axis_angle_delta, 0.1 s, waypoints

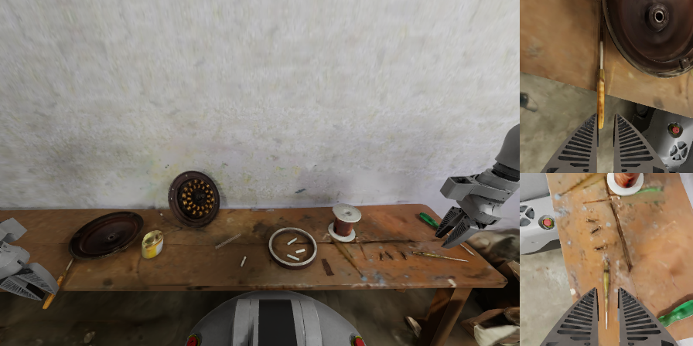R 335 -525 82, 4 17 -99, 98 -22 0, 34. L 192 621 40, 8 -20 -98, 30 -93 22, 27. Base. Camera -126 27 595, 86 2 -51, 1 -100 -2

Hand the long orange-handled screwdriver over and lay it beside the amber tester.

right position: 0.1 0.1 0.0; rotation: 0.39 0.79 -0.47 0.5; gripper: 3.6
left position: -0.8 0.2 -1.9; rotation: -0.04 0.59 0.81 1.5; gripper: 2.8
base: 0.0 0.0 0.0
